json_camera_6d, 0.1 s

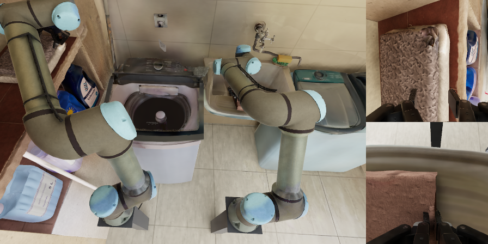R 335 -139 1235, 5 79 61, -100 2 6, 9. L -554 -327 814, -57 40 72, 82 35 46, 50. Camera 1059, 2 -52 -85
{"right": {"position": [0.335, -0.139, 1.235], "rotation": [-0.038, 0.612, -0.790, -0.998, 0.017, 0.061], "gripper": 0.009}, "left": {"position": [-0.554, -0.327, 0.814], "rotation": [0.072, -0.847, 0.527, 0.816, 0.353, 0.457], "gripper": 0.050}}

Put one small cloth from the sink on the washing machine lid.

{"right": {"position": [0.340, -0.148, 1.222], "rotation": [-0.037, 0.615, -0.788, -0.998, 0.018, 0.061], "gripper": 0.000}, "left": {"position": [-0.554, -0.327, 0.814], "rotation": [0.071, -0.847, 0.527, 0.816, 0.353, 0.457], "gripper": 0.050}}
